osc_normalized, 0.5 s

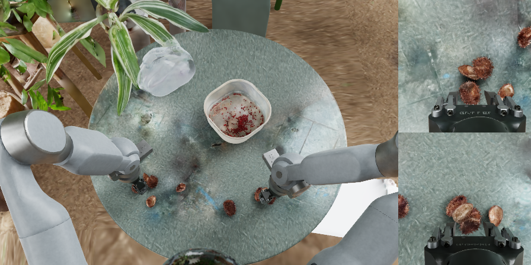R 304 -247 24, 0 0 -100, 34 -94 0, 50. L 384 188 20, -1 -1 -100, -77 -64 1, 50. Camera 31 -3 1242, 40 -2 -92, -8 -100 -1

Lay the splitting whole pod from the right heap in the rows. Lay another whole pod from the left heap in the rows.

[0.012, 0.002, -0.025, 0.000, 0.000, -0.002, 0.01, 0.008, 0.002, -0.020, -0.003, -0.012, 0.011, 0.02]
